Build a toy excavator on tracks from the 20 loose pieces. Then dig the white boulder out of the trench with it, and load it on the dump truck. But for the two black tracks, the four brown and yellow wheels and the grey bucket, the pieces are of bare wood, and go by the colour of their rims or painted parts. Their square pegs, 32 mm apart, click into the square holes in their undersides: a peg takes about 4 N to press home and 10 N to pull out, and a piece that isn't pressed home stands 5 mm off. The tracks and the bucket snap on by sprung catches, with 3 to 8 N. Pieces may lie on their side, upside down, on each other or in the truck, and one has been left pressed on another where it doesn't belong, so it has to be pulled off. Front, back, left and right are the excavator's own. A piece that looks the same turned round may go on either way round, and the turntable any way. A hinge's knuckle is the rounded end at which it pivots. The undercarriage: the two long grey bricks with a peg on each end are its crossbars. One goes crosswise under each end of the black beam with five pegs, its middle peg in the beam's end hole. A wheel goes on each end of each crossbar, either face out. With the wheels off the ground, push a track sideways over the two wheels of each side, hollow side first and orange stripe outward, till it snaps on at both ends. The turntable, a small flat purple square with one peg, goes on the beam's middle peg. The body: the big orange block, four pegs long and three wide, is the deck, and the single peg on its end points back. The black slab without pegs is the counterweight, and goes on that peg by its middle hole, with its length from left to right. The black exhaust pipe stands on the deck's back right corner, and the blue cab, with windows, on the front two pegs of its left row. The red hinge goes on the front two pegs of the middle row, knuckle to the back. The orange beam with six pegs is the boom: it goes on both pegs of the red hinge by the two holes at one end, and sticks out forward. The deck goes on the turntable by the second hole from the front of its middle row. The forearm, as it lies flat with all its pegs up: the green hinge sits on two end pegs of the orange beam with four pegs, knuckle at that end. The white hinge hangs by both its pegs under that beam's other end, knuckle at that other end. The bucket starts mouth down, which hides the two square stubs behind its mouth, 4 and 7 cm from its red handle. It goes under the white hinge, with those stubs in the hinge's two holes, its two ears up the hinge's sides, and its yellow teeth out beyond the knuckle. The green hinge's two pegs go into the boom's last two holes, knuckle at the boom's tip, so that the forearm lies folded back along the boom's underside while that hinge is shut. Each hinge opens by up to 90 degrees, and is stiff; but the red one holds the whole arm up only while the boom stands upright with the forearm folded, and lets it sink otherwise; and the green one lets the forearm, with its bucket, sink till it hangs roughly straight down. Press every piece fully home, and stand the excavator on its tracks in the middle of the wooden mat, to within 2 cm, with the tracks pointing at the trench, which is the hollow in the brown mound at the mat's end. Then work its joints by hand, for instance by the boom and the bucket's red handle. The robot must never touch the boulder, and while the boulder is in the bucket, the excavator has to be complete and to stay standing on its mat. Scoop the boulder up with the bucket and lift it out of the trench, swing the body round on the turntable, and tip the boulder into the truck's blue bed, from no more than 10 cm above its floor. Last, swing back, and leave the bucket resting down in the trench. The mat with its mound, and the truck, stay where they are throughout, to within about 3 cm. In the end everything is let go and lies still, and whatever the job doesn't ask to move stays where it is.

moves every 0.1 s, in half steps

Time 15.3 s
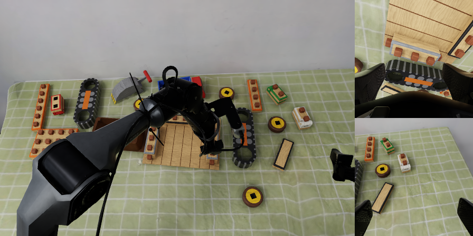C557 R589632308510564577599500487100 L515661337533594506477502597089

L430468568504468503500
L431468565503468501500
L428470564503468501500
L423470562503468501500
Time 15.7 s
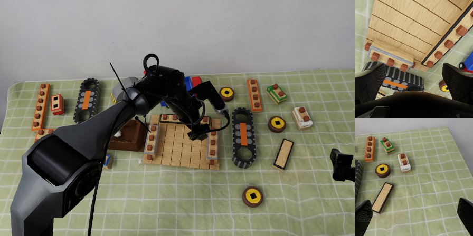C557 R589632308510564577599500487100 L505659347530595511461502592089

L426472559503468501500
L423474558503468501500
L421476557504468503500
L422476554504468503500
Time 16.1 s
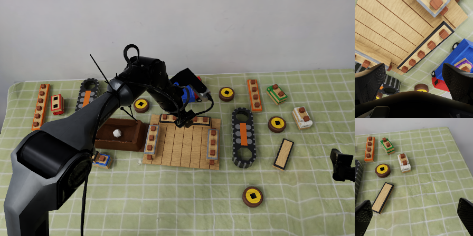C557 R589632308510564577599500487100 L494658356527595516445501584089

L418480551505468502500
L415482551504466500500
L416484548504468500500
L416488546504468500500
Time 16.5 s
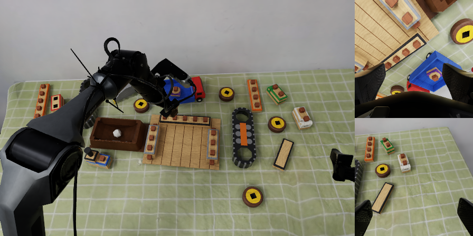C557 R589632308510564577599500487100 L482657363524595521432501573089

L413490545504468500500
L414492542505468502500
L410496540505466502500
L408498539504466503500
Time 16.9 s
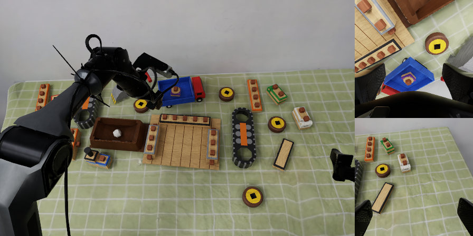C557 R589632308510564577599500487100 L469657369520595525420501560089

L409500536503468501500
L407502532504468500500
L406506531504468500500
L405512529504468503500
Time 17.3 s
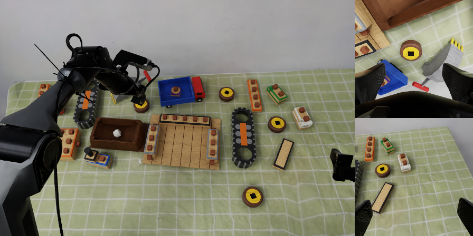C557 R589632308510564577599500487100 L456658374516594529411501546089

L402510526504466503500
L403514523503466501500
L401516520503468501500
L399516516503468501500
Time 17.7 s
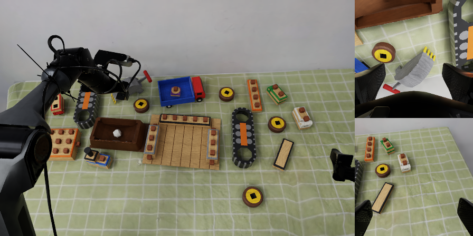C557 R589632308510564577599500487100 L441660377511594532404501529089

L400516513503468501500
L406514511503470501500
L431508508502478504500
L441508506502480504500
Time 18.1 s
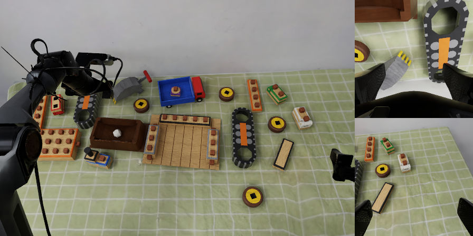C557 R589632308510564577599500487100 L430663379507594534401502516089

L446506503502482504500
L450506501501484502500
L450506501501486502500
L456504501501488502500
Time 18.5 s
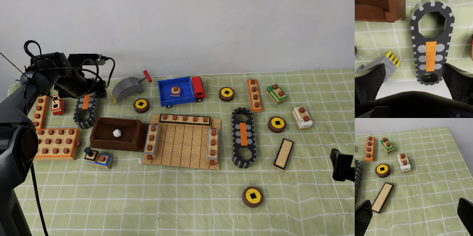C557 R589632308510564577599500487100 L423664379504594535400502507089

L463504502502490504500
L468504502502492504500
L468504502502492504500
L467504500501492502500
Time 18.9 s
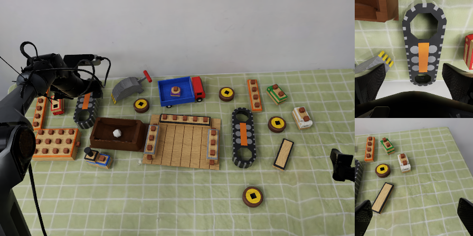C557 R589632308510564577599500487100 L420664379503594535400501504089

L467502500501490502500
L474502501501492502500
L480502500
L485500500
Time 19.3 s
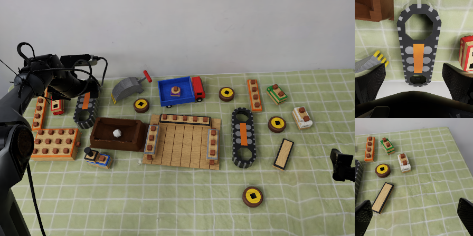C557 R589632308510564577599500487100 L418665379502594535400502501089

L487500500
L487500500
L487500500
L489498501
L492498502
L496498502
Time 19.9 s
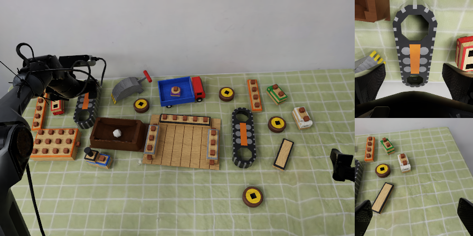C557 R589632308510564577599500487100 L416665379501594535400501500089

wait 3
L501510506
L501522511
L500534515
L500538518
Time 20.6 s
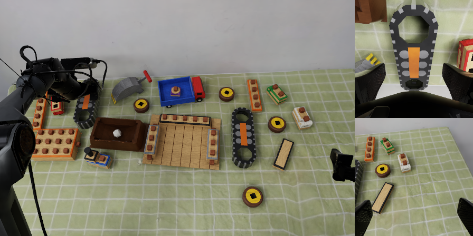C557 R589632308510564577599500487100 L416669380500594535400501500089

L502532519
L501526517
L503520516
L504514514
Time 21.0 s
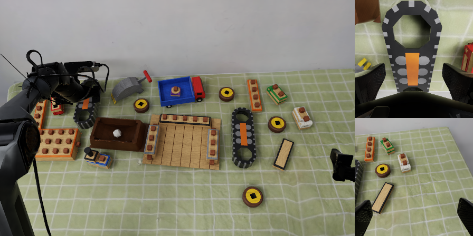C557 R589632308510564577599500487100 L415674382500594535400500499089

L506512513
L505508511
L505510511
L505510511
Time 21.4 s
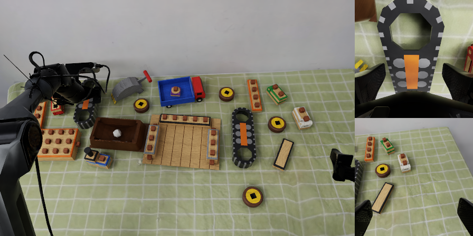C557 R589632308510564577599500487100 L415676383500594535400500499089

L507510510
L508504507
L507500506
L507498506
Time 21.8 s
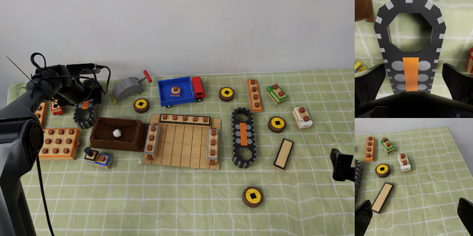C557 R589632308510564577599500487100 L415678383500594535400500499089

L505498506
L505498506
L504498503
L504498500
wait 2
